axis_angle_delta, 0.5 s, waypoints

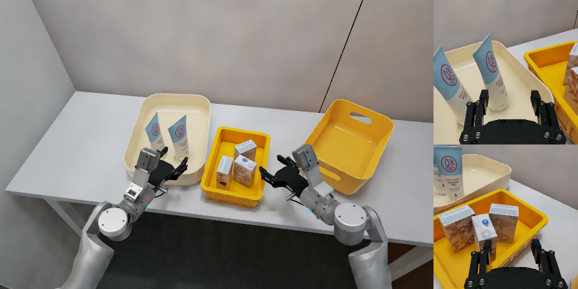R 544 -118 124, 78 55 -29, 60 -79 10, 58. L 553 161 124, 93 -35 -14, -37 -92 -15, 61. Camera 69 1 762, 64 5 -76, 8 -100 0

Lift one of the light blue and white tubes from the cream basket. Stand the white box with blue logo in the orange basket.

right position: -0.7 1.9 0.9; rotation: -0.52 0.67 0.52 29.4; gripper: 5.8
left position: 1.6 8.9 0.7; rotation: -0.05 0.95 0.31 21.3; gripper: 6.0
